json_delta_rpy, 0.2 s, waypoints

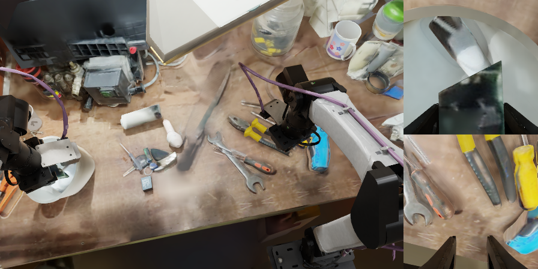R 272 -300 122, 4 0 -100, 35 -94 2, 26. L 294 294 169, 13 4 -99, -95 -28 -13, 51. Camera -18 -19 857, 44 -9 -90, -20 -98 0

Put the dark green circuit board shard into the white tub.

{"right": {"position": {"x": 3.9, "y": 44.8, "z": 1.0}, "rotation": {"roll": 2.1, "pitch": -2.9, "yaw": -1.5}, "grip": 0.30}, "left": {"position": {"x": 12.1, "y": -8.5, "z": -34.6}, "rotation": {"roll": -4.1, "pitch": 1.3, "yaw": -11.8}, "grip": 0.11}}
